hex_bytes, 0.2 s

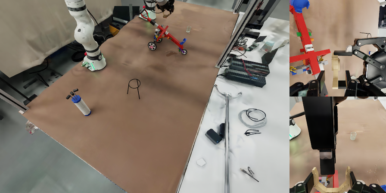R 179 508 1213, 33 71 62, 88 0 -48, 70. L 187 488 1235, -34 70 -62, -33 -71 -62, 43. Camera 852, -1 82 57, 100 2 0

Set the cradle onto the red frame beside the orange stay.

800800800800800800A967FF7FD8E9800800800862
